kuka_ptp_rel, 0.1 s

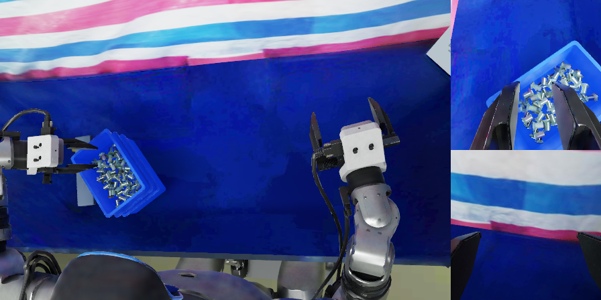R joints -11 -21 -34 -47 28 68 25, 297 -202 206, 92 27 -29, 27 -96 -4, 82. L joints -17 83 2 12 -34 -2 -91, 225 233 178, 6 -71 -70, -100 -5 -3, 27. Camera 160 -190 885, 11 24 -96, 4 -97 -24

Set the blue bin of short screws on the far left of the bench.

L: PTP_REL {A1 -7.42, A2 3.54, A3 -10.72, A4 -0.71, A5 -0.42, A6 -7.19, A7 0.06}
L: GRIP(25.8)
